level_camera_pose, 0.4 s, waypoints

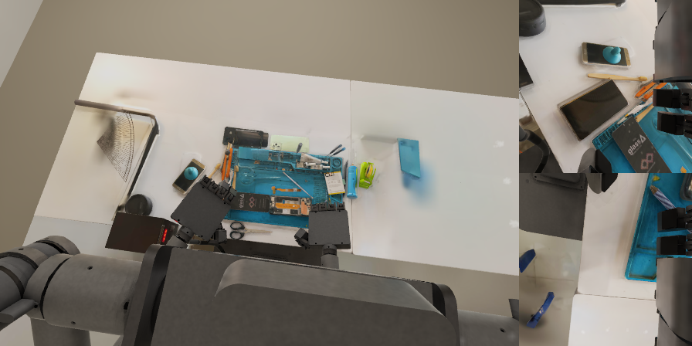R 215 997 76, 19 94 -30, -75 -6 -66, 71, tips -106 -35 153, -140 -108 148, -121 -131 148, -51 -80 42, -35 -101 41. L -152 885 144, -25 96 10, -10 -13 99, 76, tips -107 43 150, -142 125 146, -117 143 148, -47 84 40, -29 104 40. Camera 1035, 0 96 30, 100 0 0
R554749269519594470425494434071t500500500i500500500m500500500r500500500l500500500 L462721286475596510490487599076t500500500i500500500m500500500r500500500l500500500

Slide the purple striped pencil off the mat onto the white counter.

R550749270519594470425494434070 L462721286475596510490487599075
